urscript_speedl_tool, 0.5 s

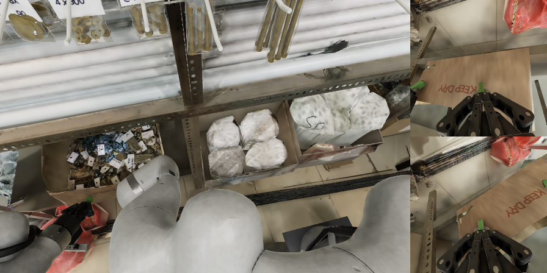R -235 885 209, -33 81 48, -93 -37 -3, 0. L -458 884 156, 10 64 76, -98 18 -3, 0. Camera 1002, 0 90 44, 100 0 0

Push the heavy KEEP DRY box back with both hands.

speedl(in_tool([-0.054, 0.018, 0.020, -0.01, -0.04, 0.00]), a=5) # right
rq_move(255) # right
speedl(in_tool([-0.048, 0.013, 0.029, -0.01, -0.05, 0.01]), a=5) # left
rq_move(255) # left
